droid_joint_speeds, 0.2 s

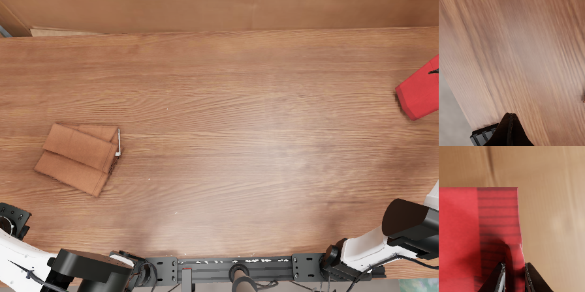R joints -24 101 120 -26 40 -73, 408 -547 516, 44 -90 -4, -16 -13 98, 12. L joints 68 78 67 -70 0 0, 96 488 170, 6 16 -99, 93 -37 0, 0. Camera 35 36 906, 33 0 -94, -2 -100 0

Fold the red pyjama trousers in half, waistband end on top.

[0.00, 0.00, 0.00, 0.00, 0.00, 0.00, 1.00, 0.00, 0.00, 0.00, 0.00, 0.00, 0.00, 1.00]
